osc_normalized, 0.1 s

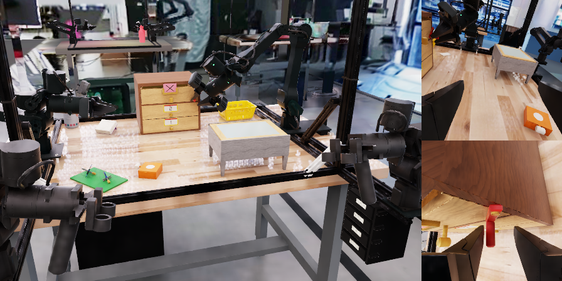R 110 -104 127, 60 53 -60, -4 -73 -69, 29. L -51 213 168, -16 -98 -11, -97 14 22, 80. Camera -1255 228 503, 90 -26 -36, -27 -96 0

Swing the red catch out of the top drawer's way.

[-0.001, -0.045, -0.020, 0.000, 0.000, 0.000, 0.30, 0.000, 0.000, 0.000, 0.000, 0.000, 0.000, -1.00]
